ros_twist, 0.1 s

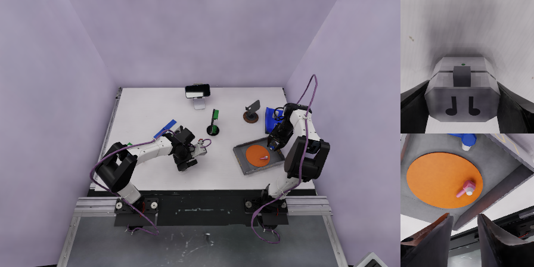R 263 -361 109, -1 0 -100, -64 -77 1, 29. L 204 96 35, 8 -26 -96, -94 -33 1, 66. Camera -173 11 951, 52 -1 -85, -1 -100 0

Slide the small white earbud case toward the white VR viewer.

right_twist: {linear: {x: 0.000, y: 0.000, z: 0.000}, angular: {x: 0.00, y: 0.00, z: 0.00}}
right_gripper: {position: 0.029}
left_twist: {linear: {x: -0.004, y: 0.007, z: -0.030}, angular: {x: 0.02, y: 0.01, z: 0.00}}
left_gripper: {position: 0.026}
